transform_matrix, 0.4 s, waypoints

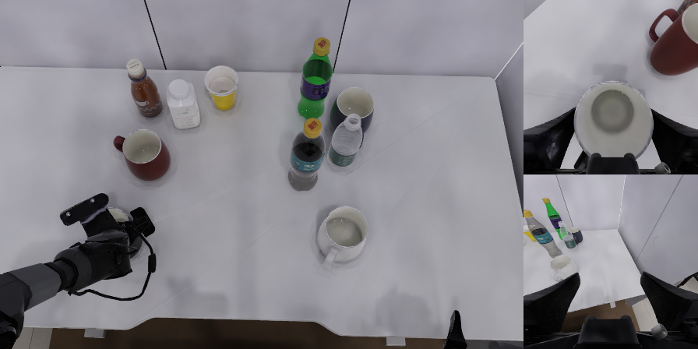R 96 -353 252, 85 -21 -49, -20 -98 7, 100. L 272 269 53, 39 29 -87, 58 -81 -1, 99. Camera 17 -29 947, 40 1 -92, 4 -100 0
right matrix: 0.492 -0.198 0.848 0.096 -0.034 -0.977 -0.209 -0.353 0.870 0.074 -0.487 0.252; gripper: 0.100
left matrix: 0.712 0.581 0.394 0.272 0.503 -0.814 0.292 0.269 0.490 -0.010 -0.872 0.053; gripper: 0.099

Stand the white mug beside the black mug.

right matrix: 0.512 -0.182 0.839 0.103 -0.039 -0.981 -0.189 -0.350 0.858 0.064 -0.510 0.250
left matrix: 0.714 0.584 0.387 0.271 0.510 -0.812 0.284 0.266 0.480 -0.005 -0.877 0.059; gripper: 0.100
